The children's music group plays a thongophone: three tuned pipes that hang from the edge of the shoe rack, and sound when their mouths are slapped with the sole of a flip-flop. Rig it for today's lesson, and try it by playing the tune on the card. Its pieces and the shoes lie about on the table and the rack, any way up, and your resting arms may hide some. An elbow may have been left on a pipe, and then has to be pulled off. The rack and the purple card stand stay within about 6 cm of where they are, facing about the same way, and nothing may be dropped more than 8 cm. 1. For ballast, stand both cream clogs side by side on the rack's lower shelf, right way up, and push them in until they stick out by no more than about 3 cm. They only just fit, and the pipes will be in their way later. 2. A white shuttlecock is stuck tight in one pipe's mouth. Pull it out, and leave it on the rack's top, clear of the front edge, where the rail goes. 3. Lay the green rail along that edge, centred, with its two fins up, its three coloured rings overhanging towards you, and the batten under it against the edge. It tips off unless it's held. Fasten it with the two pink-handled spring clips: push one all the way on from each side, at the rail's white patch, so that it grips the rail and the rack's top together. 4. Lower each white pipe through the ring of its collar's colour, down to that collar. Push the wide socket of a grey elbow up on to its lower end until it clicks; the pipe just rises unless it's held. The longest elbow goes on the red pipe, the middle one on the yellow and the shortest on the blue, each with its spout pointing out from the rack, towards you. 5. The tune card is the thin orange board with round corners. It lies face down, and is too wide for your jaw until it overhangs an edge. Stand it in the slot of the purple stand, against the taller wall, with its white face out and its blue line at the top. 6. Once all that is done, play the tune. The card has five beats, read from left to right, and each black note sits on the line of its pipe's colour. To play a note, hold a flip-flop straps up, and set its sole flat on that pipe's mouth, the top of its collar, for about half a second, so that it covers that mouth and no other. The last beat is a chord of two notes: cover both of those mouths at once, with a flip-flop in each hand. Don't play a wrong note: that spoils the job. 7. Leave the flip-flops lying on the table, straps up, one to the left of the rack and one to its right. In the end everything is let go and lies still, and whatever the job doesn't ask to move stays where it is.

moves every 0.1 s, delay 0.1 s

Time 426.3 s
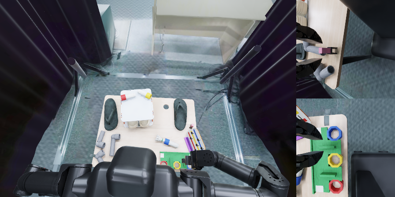C563 R564785271498600503400498504029e613665234 L432784264496586551400501490039e355704244

R496503496
R497501497
R498500499
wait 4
R499511500 L499509506
R498522500499499500500 L499519512500499501500
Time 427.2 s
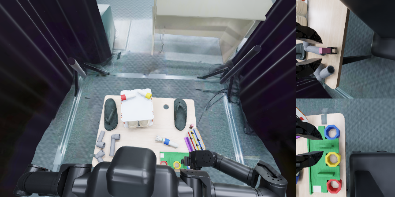C563 R562786270499600502400499504029e613668235 L432785263496586551400501490039e355704244

R499524499 L499519516
R500520499 L501515514
R501518498 L500513512
R500517498 L499513511
R500510499 L499507508
